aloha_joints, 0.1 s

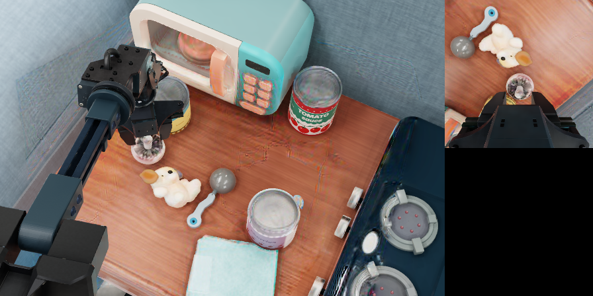R joints 21 18 3 1 68 156, 339 130 72, -2 0 -100, -69 72 2, 32. Camera 65 -156 826, 37 23 -90, 53 -85 0
[0.358, 0.320, 0.053, 0.019, 1.179, 2.725, 0.64]

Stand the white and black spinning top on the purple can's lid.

[0.361, 0.330, 0.070, 0.011, 1.155, 2.743, 0.62]
